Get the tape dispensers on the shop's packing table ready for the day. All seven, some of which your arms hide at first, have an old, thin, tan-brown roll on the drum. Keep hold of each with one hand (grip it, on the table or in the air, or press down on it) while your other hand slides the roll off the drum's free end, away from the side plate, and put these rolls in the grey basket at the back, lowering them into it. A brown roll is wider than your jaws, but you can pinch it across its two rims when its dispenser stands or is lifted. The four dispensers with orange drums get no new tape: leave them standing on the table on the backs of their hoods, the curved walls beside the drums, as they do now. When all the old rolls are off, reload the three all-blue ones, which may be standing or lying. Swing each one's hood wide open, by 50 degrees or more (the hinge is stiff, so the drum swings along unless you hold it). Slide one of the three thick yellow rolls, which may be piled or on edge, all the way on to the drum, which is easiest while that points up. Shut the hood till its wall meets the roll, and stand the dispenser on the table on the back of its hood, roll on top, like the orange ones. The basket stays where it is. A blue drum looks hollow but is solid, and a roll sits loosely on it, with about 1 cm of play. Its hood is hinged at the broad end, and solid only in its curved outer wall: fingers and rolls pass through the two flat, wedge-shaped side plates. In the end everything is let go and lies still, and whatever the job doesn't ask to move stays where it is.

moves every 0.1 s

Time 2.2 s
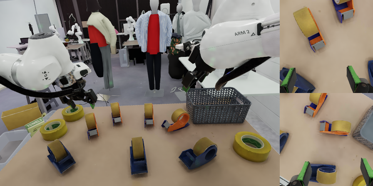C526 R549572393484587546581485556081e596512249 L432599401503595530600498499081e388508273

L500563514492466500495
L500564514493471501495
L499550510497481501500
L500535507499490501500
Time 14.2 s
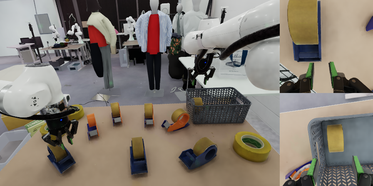C526 R581599455501599516600499495058e582528325 L417621370497600503565500576024e387509262

hold
hold
hold
R488498489496503505500 L499511500
R476495477492505509500 L499521500
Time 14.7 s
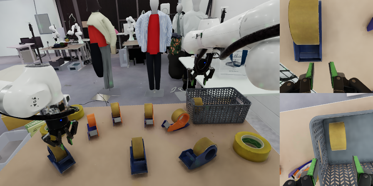C526 R578599453498599512600503492058e583527324 L416623369496600503565500576024e388509263

R461490461487508514500 L498530502
R453487453484511517500 L498530502
R449489449481511518507 L498526502
R450490451481510517507 L498523502
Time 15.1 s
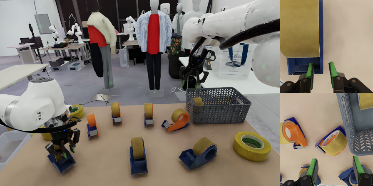C526 R558594434475596490594522474062e583525321 L416635370497600503565500576024e389508270

R457492457483509513507 L499512502500500500476
R463492463485508511500 L499504501500500500476
R465492465485507511500 L500498500500500500480
R463491463484507511500 L500499500500500500489
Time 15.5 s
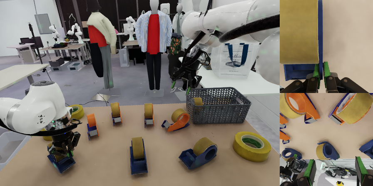C526 R542591419457586473586529457066e583523319 L415637370497600503565500576004e389508272

R457490457481508512500
R451488451479509513500
R450488450478508513500 L502484500500501500500
R451489452478508512500 L503468500500502501497
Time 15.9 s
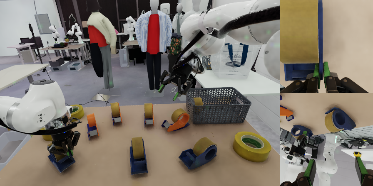C526 R522587400440566455575527439066e583521315 L416633370497600503566500575003e389508270

R462491463482505509500 L511446498500507501497
R474494474488504506500 L518437497500511501497
R489495489494502503500 L531439496501518502497
R497497495 L539445496501524503497
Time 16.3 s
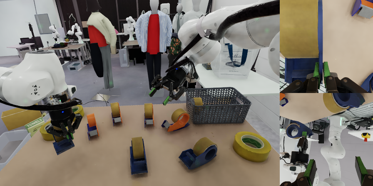C526 R513585391433554449570522432066e582520313 L425609369496600506581500559003e386509259

L553466496501532504497
L560481496500537505497
L565494497500539507497
L565495498501539507497
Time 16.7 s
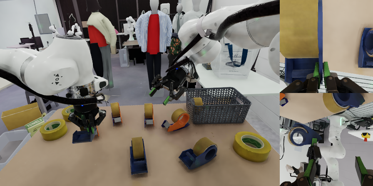C526 R513585391433554449570522432066e582520313 L451601366492599510599507507003e388509265

L564494498501539507497
L563495497500539508497
L564495497500538509497
L564494498500538509497
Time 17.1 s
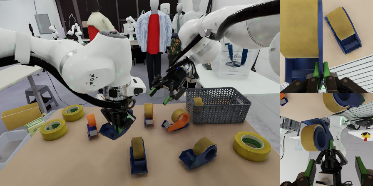C526 R513584391433554449570522432066e582520313 L478599364489598517585518451003e395508277

L548495499500529507497
L534496500499519506497
L514498502500509503497
L505498501
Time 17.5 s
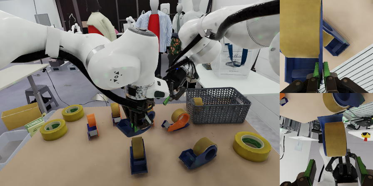C526 R513584391433553449570522432066e582520313 L490598363487597519570522432003e401510285

L497500501
hold
hold
hold
R493507495499501501500
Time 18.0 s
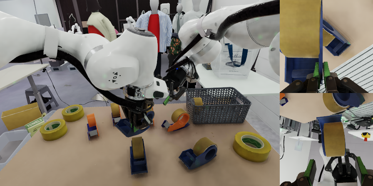C526 R512585390433553449570522432066e582519313 L490598363487597519570523432003e401509285

R487514490498502502500
R483518488498503502500
R485515490498502502500
R490508493
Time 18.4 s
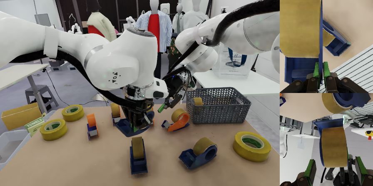C526 R507591386430550449567522429066e581519311 L490598363487597519570523432003e401509285

R494505495
R497502499
hold
R500500500500501500460
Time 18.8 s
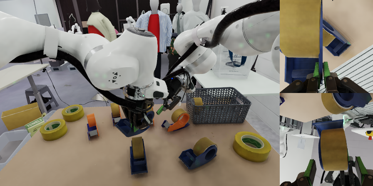C526 R505592385430550449567522429065e581519311 L490598363487597519570523432003e401509285

R500500500500500500460
R500500500500500500460
R500499501500500500460
R500500501500500500460
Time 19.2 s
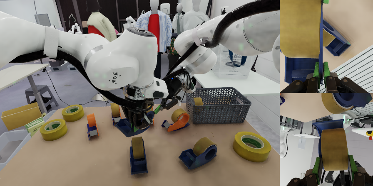C526 R505591385430550449567522429045e581518311 L490598364487597519570523432003e401509285

R500500500500500500460
R499500500500500500460
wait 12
R496495505501498500490
R491490510501497500490 L500499500
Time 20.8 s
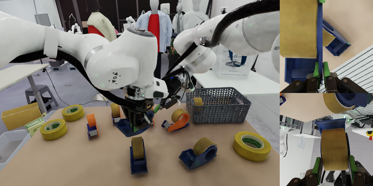C526 R504590387430550449568523430045e581519312 L490598364487597519570523432003e401509285

R485488516501497500490 L500500500
R481492519
R482491522 L500500500
R483487524 L500500500
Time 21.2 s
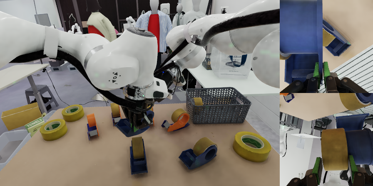C526 R497586395431550448569524431045e578524319 L490598364487597519570523432003e401509285

R508479527502499499490
R530474528505499498490
R555484527512498494490
R562497525517496492490 L500500499
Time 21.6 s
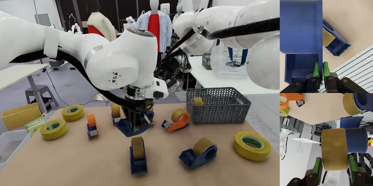C526 R511579407435560454571528436045e581527323 L490598363487597519570523432003e400509285

R562507523519495490490 L492496511497502499497
R562505525519496491490 L484491523495504497497
R564503525519496490490 L471492543492507494497
R563503524518495490490 L466498550492509493497
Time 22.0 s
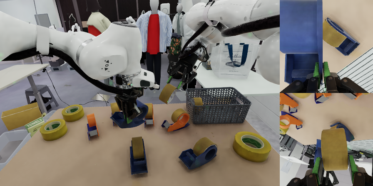C526 R538581417447579470579534449045e585524320 L481596376493599513565514426003e399510287

R562505524517494489490 L466515551492509492497
R563505525517494490490 L470527547492508492497
R564504525518494489490 L482548530494506494497
R564503524517494489490 L491560517497503497497
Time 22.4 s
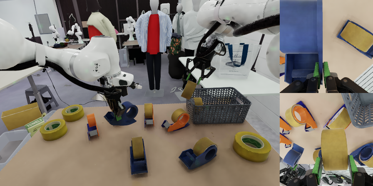C526 R565582429463592488588531465045e588522318 L470610392502600503559501419003e399512297

R563504523517494488490 L499564506500502498497
R563505525516494488490 L498560506
R564504525516494487490 L496543505
R563503524516493487490 L499530503
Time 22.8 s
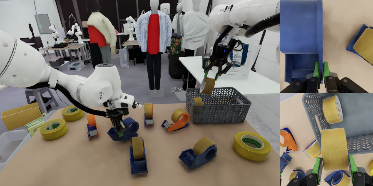C526 R591584440480598508596521479045e591520315 L469633394503600503558500418003e402515306

R563506524515493487490 L501515502
R562509523515494487490 L500512501
R557524522513494487490 L500507500500500500521
R551536520512495488490 L500502500500500500521
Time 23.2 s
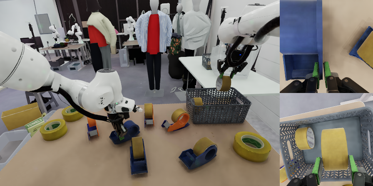C526 R614588449495597525599508490045e593520314 L469637394503600503558500418006e403516308

R534550513508497492490 L500499501500500500518
R522553509505498495490 L500500500500500500509
R507552502502498498490 L499485499
R502549501 L499470499
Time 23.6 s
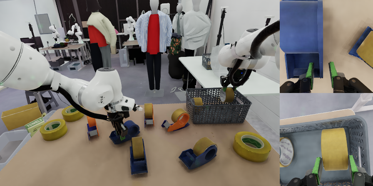C526 R624612453502595532600500494045e594523319 L469633394503600503558501418024e403515306

R499536499 L504450491503511501500
R500524500 L510444483506521502500
R500508500500500500514 L517460473510530504500
R501502499500500500513 L517477470512537507500
